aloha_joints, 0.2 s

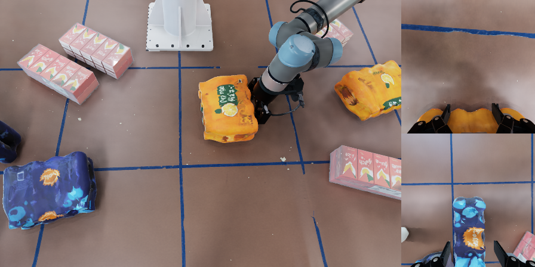R joints 74 -87 103 -91 132 114, 512 -639 197, 0 0 -100, -100 3 0, 87. L joints -34 -110 -93 -118 -116 -164, 416 235 19, 1 -17 -99, 100 6 0, 88. Camera 852 -4 791, -42 7 -90, 6 100 5
[-0.586, -1.917, -1.631, -2.067, -2.025, -2.865, 1.00, 1.293, -1.519, 1.793, -1.583, 2.299, 1.981, 0.99]

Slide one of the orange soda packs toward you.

[-0.541, -2.062, -1.572, -2.002, -1.980, -2.943, 1.00, 1.293, -1.519, 1.793, -1.583, 2.299, 1.981, 1.00]
